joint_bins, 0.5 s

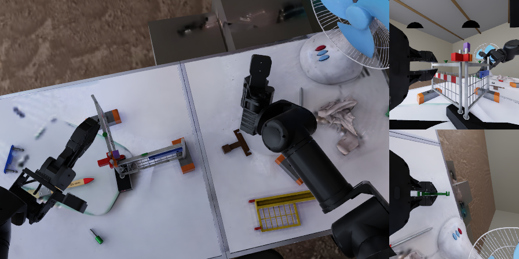R joints -20 -20 17 -81 -55 32 -50, 597 -323 37, 62 -33 -71, -46 -89 0, 10. L joints -36 40 -45 -53 -59 -42 31, 572 149 142, 65 -76 1, 0 0 -100, 21. Camera 150 21 1112, 32 -11 -94, -33 -94 0

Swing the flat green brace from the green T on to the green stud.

140 115 116 72 82 182 104 0 122 120 125 136 126 129 127 51
